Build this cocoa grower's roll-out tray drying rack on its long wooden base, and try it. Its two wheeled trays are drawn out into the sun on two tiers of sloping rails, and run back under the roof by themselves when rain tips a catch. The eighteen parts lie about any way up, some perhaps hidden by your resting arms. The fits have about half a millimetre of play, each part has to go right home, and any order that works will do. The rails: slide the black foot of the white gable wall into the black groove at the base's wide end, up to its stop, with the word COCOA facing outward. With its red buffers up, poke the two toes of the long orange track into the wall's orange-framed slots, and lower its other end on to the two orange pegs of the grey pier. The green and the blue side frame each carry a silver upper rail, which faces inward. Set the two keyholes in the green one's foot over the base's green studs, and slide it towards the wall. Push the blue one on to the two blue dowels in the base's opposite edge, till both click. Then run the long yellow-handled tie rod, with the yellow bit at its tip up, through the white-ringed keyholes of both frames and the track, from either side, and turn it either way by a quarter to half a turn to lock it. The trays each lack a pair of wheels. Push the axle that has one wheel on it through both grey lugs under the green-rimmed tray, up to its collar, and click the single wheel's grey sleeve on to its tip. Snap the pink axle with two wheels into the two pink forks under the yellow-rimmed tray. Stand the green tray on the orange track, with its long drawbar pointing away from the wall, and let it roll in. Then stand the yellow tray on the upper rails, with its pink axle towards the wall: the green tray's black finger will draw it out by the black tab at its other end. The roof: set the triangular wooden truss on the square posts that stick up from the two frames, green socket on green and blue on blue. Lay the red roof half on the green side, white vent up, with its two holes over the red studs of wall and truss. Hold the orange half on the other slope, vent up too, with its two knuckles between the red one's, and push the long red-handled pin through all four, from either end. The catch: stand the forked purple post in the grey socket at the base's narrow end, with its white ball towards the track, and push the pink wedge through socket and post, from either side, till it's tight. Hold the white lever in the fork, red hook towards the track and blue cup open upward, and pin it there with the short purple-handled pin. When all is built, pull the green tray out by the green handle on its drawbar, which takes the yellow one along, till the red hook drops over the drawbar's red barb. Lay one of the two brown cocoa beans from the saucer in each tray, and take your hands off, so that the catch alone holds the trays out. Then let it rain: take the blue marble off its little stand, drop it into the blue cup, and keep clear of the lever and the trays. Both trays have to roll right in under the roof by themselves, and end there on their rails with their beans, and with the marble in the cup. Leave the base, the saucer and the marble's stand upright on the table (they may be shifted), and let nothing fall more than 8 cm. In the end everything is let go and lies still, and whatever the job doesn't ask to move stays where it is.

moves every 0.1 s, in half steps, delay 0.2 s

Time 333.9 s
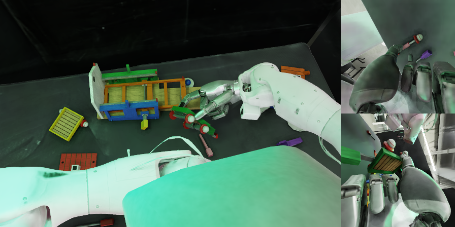C565 R517665325432503426548426452068e605621281 L525691275480597488583523550030e434617260

R522496511507500495490e513476505
R525496514508500494490e515474506
R525494514510502494490
R526496512510502494490
R525496514508502494490
